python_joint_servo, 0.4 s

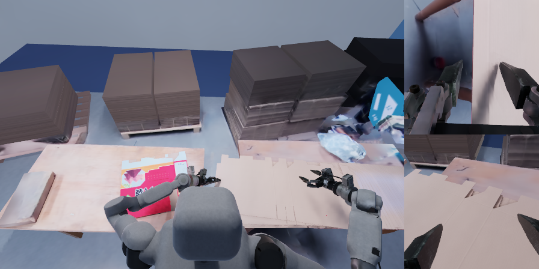R joints -119 24 99 84 45 -24 -64, 420 -577 212, 71 39 -59, 49 -87 1, 88. L joints 22 -53 37 -106 -119 18 -33, 447 -90 7, 33 -72 -61, -9 -67 74, 44. Camera -88 15 1165, 63 1 -78, 4 -100 2
right.servo_j([-2.074, 0.410, 1.727, 1.474, 0.786, -0.421, -1.111])
right.gripper.move(0.088)
left.servo_j([0.378, -0.917, 0.649, -1.848, -2.077, 0.310, -0.570])
left.gripper.move(0.044)

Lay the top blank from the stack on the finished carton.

left.servo_j([0.366, -0.913, 0.629, -1.887, -2.121, 0.302, -0.617])
